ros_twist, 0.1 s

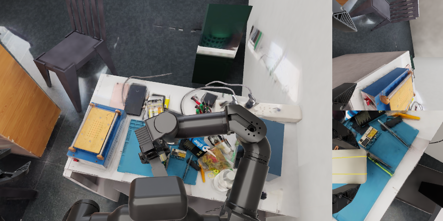R 284 16 70, 6 -10 -99, -39 92 -11, 75. L 266 557 129, 72 -39 -57, -48 -88 -1, 103. Camera 16 -36 1093, 43 2 -90, 2 -100 -1

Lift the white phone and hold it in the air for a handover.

right_twist: {linear: {x: 0.007, y: -0.022, z: 0.002}, angular: {x: 0.01, y: 0.01, z: 0.02}}
right_gripper: {position: 0.055}
left_twist: {linear: {x: 0.000, y: 0.000, z: 0.000}, angular: {x: 0.00, y: 0.00, z: 0.00}}
left_gripper: {position: 0.103}
